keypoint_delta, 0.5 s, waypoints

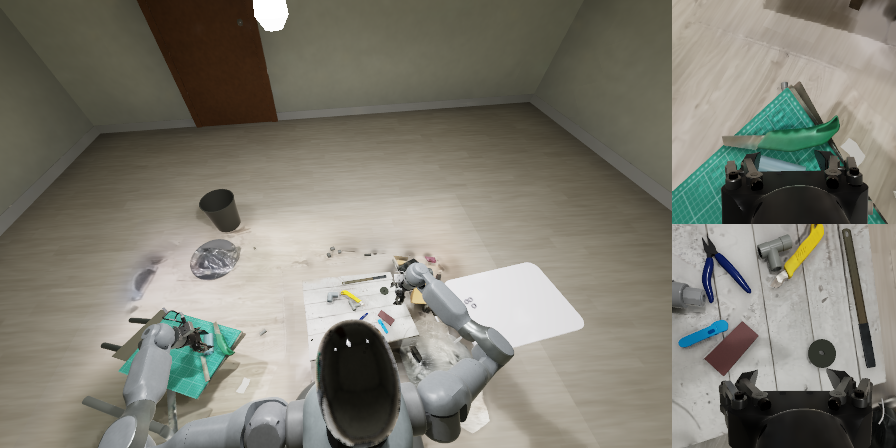R 249 1254 586, -22 97 14, -2 -14 99, 84. L -624 1232 369, 16 95 25, 57 12 -82, 66. Camera 1340, -2 76 65, 100 3 0

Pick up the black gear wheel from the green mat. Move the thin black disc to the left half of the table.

R459524573578495479512521459 L406526549441502439489519454
